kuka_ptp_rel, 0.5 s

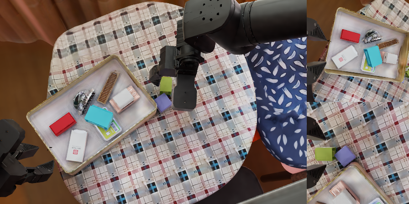R joints -73 -28 117 -78 15 -6 48, 417 -86 60, 3 8 -100, 39 92 9, 51. L joints -47 81 -80 -121 47 41 -16, 320 269 136, 17 -30 -94, -87 -50 0, 44. Camera 155 52 970, 24 -8 -97, -34 -94 0

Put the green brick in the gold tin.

R: PTP_REL {A1 1.62, A2 2.18, A3 0.39, A4 4.33, A5 0.08, A6 -1.35, A7 -1.68}
R: GRIP(51.8)
L: GRIP(44.1)
